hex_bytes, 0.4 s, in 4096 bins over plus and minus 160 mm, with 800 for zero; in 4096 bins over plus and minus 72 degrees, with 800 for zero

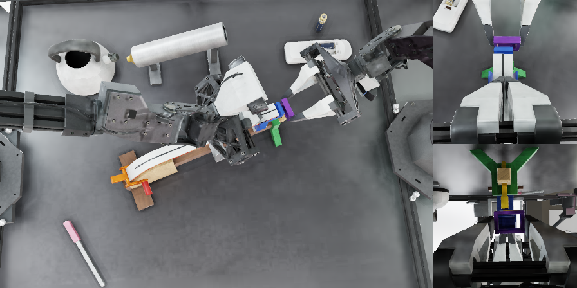R 141 686 256, -79 50 -35, 41 0 -91, 37. L 73 663 231, 66 70 29, 41 -1 -91, 0. Camera 782, 0 97 26, 100 0 0

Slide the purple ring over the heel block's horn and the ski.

7FF7FB7FF800800800FFF800800800800800800FFF
